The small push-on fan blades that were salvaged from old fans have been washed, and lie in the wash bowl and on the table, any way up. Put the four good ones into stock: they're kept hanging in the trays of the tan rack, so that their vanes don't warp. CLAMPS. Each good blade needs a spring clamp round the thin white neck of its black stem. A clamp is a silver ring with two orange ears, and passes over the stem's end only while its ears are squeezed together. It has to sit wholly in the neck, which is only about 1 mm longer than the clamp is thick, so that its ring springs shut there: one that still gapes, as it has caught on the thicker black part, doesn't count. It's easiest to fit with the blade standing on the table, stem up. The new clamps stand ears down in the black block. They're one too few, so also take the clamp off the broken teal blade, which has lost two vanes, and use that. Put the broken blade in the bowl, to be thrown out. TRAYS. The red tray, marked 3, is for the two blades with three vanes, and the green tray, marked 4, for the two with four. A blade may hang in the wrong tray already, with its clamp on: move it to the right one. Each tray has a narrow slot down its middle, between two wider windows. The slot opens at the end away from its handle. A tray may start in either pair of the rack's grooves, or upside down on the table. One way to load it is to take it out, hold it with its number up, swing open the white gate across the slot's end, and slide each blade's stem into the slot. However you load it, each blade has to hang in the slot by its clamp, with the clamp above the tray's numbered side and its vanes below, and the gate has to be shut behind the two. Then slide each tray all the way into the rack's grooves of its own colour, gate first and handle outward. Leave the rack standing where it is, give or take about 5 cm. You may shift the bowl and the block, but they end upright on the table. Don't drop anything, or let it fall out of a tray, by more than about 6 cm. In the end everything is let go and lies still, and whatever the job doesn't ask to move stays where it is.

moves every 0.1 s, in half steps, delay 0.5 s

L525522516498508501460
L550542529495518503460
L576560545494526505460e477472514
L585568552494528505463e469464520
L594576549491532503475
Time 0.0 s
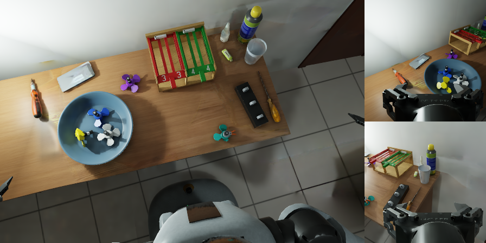C577 R644711318449556565578499562103e647683190 L362707265528555579594502466102e403681144

L594574551491532503487
L589574551491530503500
L590574549493530504500
L590574549492530506500
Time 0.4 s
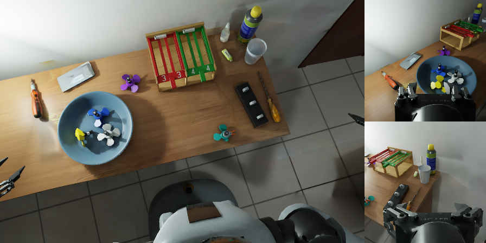C577 R644711318449556565578499562103e647683190 L374718273538558572587504452050e399678148

L590574549492530506500
L590572549493532504500
L588574549491530503500
L568562539493524504500
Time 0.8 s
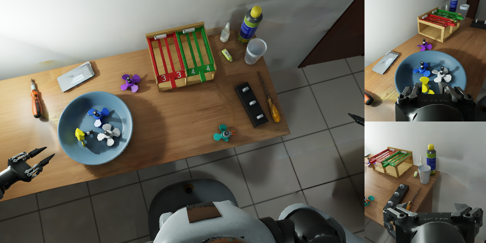C577 R644711318449556565578499562103e647683190 L393733283550563559575502433037e390672158

L553550526495518503500
L524528511496508501500
L506510502
L496502499
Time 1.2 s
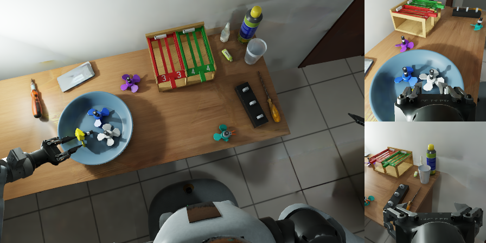C577 R644711318449556565578499562103e647683190 L411748294559568543558501419037e381665176

hold
hold
hold
L511514505
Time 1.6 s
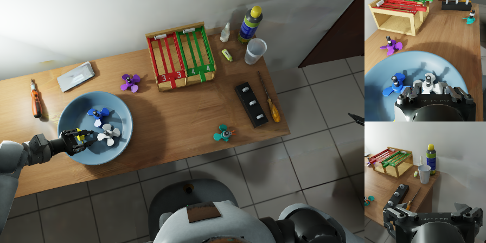C577 R644711318449556565578499562103e647683190 L418754298562570537552500414037e376660189

L517528511
L525536514
L525538516
L523532513
L517528511
L512520508
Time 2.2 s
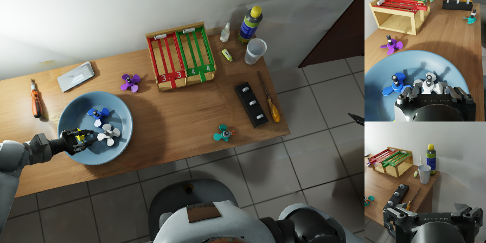C577 R644711318449556565578499562103e647683190 L420756299562569537551500414037e376659192

L511514505
L505506504500500500463
L501502502500500500463
L499500502500500500475
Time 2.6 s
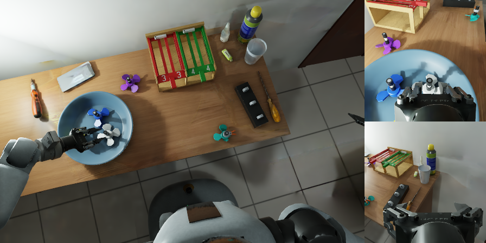C577 R644711318449556565578499562103e647683190 L424763302562570537551499414037e375657199

L500500500500500500485
L500500500502500501485
L500500500502500501485
L500476500
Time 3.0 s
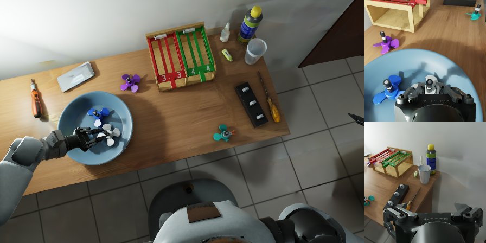C577 R644711318449556565578499562103e647683190 L425765303562570536551499414015e375656202

L500450500
L500436506
L502440507
L503466505
L503486505
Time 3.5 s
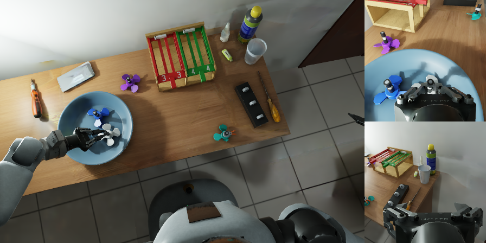C577 R644711318449556565578499562103e647683190 L425764302562570536551499414015e375657200

hold
hold
hold
L511468514500498500490
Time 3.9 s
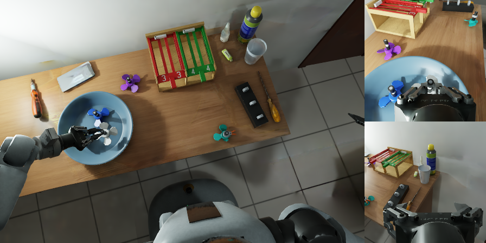C577 R644711318449556565578499562103e647683190 L425754303562570537551500414015e376658195

L521436527
L547418552502496499490
L562422566502492501490
L577446577502492501490
L583470585502492499490
L584502583500490500490
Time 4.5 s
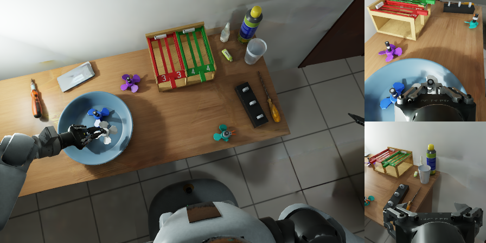C577 R644711318449556565578499562103e647683190 L427748305561570537553499415015e376657196

L582516583500490500490
L573548570498492499490
L559574563500492500490
L539596545498494501490
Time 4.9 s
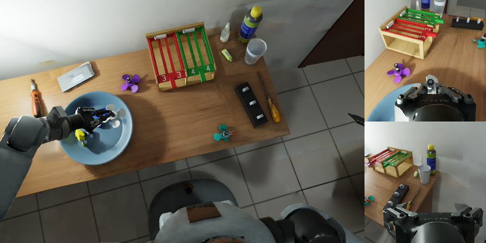C577 R644711318449556565578499562103e647683190 L441737321559569542559499419015e376653207

L528600531498496499490
L509586517
L498572506
L494544505
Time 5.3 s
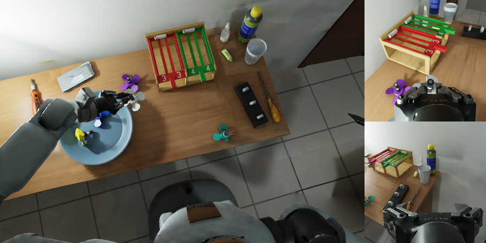C577 R644711318449556565578499562103e647683190 L456745336556569546564499423015e379651227

L496526501e509494519
L497508503501500502521e506488514
L499502502501500502521
L500502500500500500518
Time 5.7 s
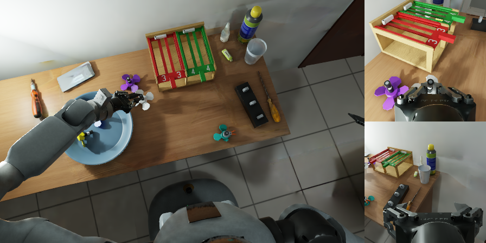C577 R644711318449556565578499562103e647683190 L460762340555569547566499424015e383655239

L501502498500500500506
hold
hold
hold
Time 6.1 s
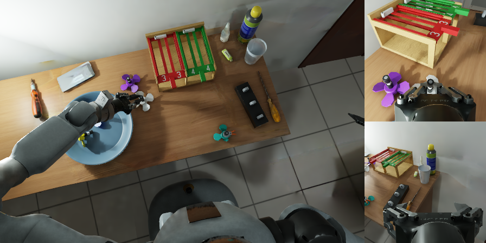C577 R644711318449556565578499562103e647683190 L460765341555569547566499425030e384655242

hold
hold
hold
hold
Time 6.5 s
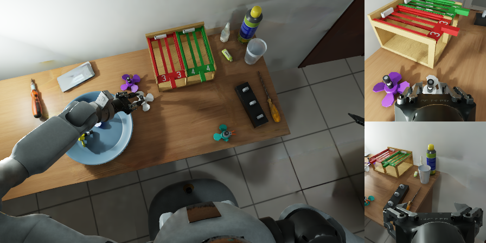C577 R644711318449556565578499562103e647682190 L460765340555569547566499425035e384655241

hold
R466520494499488498460 L490474491
R433538488497476495460 L478450481
R397558482496466493460 L464430473502502499500
R383566480495462490465e515462513 L459428461503502497500
R377570478495458488477e521454521 L434472441508506488500
R376572476493458489488 L419514422514512479500
R376572476493458489500 L409540427511508484500
R376570476495458490500 L428530447508506488500
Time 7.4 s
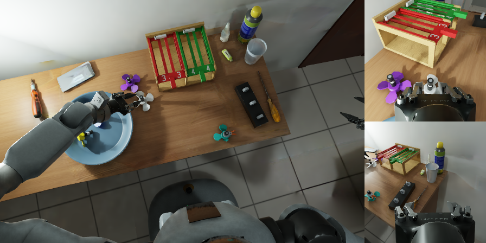C577 R633717316442558557569497573062e648681192 L456757337555569547565500424035e381653233

R378568476495458490500 L464510479506502493500
R378570475495458490500 L481510494
R378568475495458490500
R379570473495458490500
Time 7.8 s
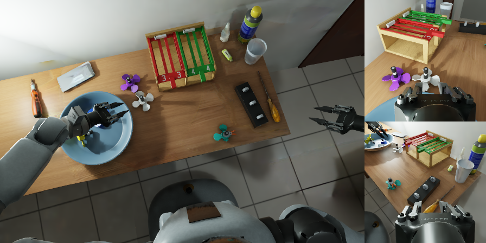C577 R609731312433565537545495589039e652675198 L441756323565559548560499420035e376654218

R379570473495458490500
R382570469493456489500
R404558472494464492500
R427546479496472493500
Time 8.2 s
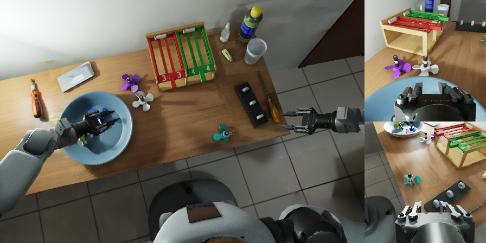C577 R585745309431570516518496598039e656668216 L437758320567556549559499419035e376656213

R466528488495486494500
R489510495
R502504499
hold
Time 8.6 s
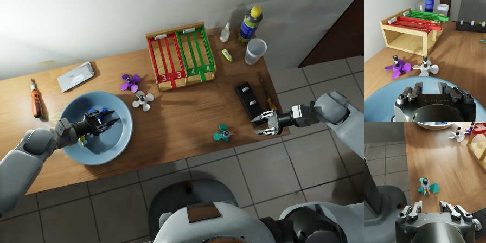C577 R561757305434575495489497599039e656659242 L437758320567556549559499419035e376656213

hold
hold
hold
hold
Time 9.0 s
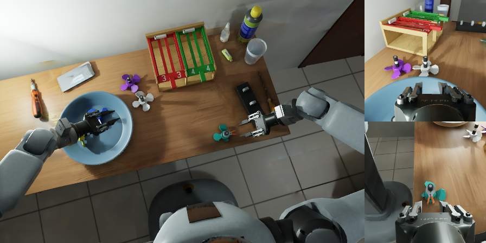C577 R557760303436576490483499599039e653655255 L437758320567556549559499419035e376656213

hold
R494516500502500499500
R489532503504500499500
R484534499
R482532497
R484522497
R488518497
R494508500501500498462
R498502501501500498462
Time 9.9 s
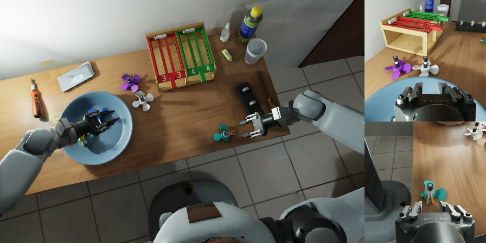C577 R555765303436577491484498599039e651655257 L437758320567556549559499419035e376656213

R498498501502500501473
R498498501502500501492
R498498501502500501492
R499498502502500501492
